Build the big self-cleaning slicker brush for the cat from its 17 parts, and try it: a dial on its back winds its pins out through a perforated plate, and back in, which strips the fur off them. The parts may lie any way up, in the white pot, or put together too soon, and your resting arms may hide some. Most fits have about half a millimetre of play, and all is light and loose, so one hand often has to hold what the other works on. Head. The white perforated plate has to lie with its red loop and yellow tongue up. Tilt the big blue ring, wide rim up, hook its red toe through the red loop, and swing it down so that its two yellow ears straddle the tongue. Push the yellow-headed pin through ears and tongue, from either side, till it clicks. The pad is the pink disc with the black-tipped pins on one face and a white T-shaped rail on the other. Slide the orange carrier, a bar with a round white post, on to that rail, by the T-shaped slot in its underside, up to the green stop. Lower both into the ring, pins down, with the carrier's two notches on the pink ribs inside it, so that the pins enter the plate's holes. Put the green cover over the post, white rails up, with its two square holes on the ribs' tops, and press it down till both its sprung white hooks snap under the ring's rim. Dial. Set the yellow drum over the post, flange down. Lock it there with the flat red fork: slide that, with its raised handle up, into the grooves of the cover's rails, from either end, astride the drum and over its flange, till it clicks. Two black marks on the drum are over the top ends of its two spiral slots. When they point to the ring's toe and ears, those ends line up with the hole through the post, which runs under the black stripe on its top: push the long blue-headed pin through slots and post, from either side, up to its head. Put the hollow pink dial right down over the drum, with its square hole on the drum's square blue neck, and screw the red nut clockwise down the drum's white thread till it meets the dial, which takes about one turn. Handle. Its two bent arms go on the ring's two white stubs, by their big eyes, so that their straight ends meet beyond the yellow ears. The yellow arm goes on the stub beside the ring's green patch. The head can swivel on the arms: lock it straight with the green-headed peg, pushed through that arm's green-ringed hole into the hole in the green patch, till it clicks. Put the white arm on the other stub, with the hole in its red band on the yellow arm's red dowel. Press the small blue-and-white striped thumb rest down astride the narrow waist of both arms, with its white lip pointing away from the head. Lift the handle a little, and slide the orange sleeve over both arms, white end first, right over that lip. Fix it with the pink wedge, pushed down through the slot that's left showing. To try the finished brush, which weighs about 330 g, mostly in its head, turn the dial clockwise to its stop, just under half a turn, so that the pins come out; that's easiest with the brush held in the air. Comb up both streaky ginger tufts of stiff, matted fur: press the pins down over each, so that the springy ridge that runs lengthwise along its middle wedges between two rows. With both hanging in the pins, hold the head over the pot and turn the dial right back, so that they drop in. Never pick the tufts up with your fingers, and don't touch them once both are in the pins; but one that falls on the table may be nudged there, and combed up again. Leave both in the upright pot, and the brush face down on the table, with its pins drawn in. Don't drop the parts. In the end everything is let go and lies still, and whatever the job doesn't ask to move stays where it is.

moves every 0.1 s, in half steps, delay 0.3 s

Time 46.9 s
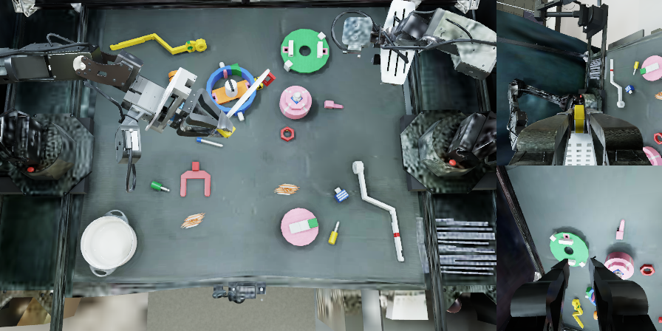C576 R568698359483592535495534406021 L497657301584541464547412508010

R465476498522458493500
R463476497522460493500
R463474497523460494500
R463474494525460493500
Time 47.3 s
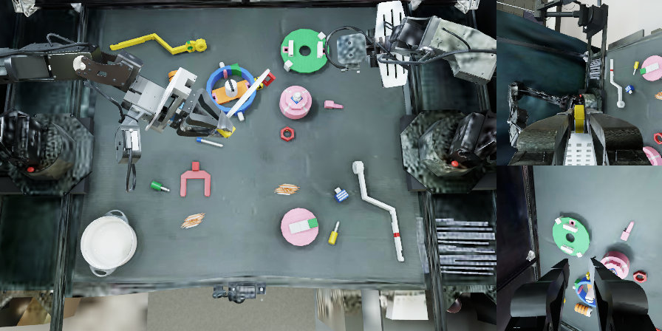C576 R563695359478589541520545413021 L497657301584541464547412508010

R462474491525460493500
R462472491525460493500
R462472488525460493500
R461472485523460494500
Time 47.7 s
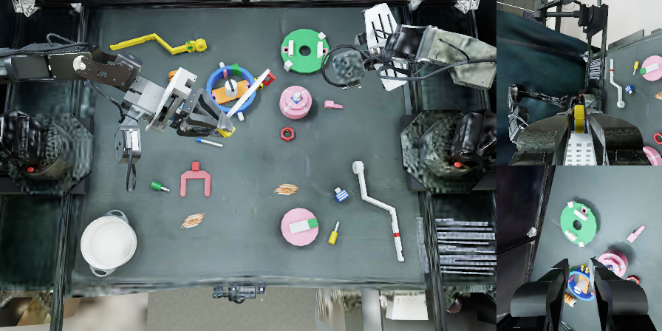C576 R557692358472584547542554427021 L497657301584541464547412508010

R460470484523460494500
R458468480525460495500
R460468480526460494500
R460468477526460494500
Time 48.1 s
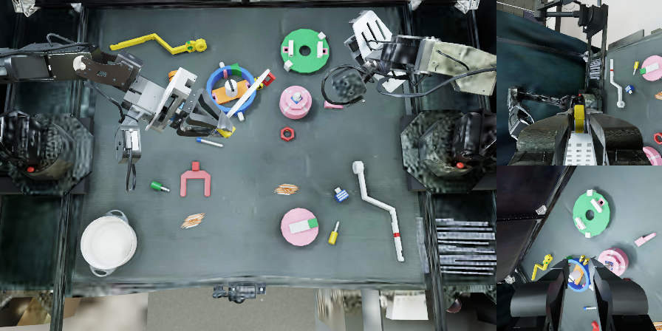C576 R551688355464579550561560448021 L497657301584541464547412508010

R458464476527462497500
R461466473527462497500
R460466470528462495500
R463466469528462495500
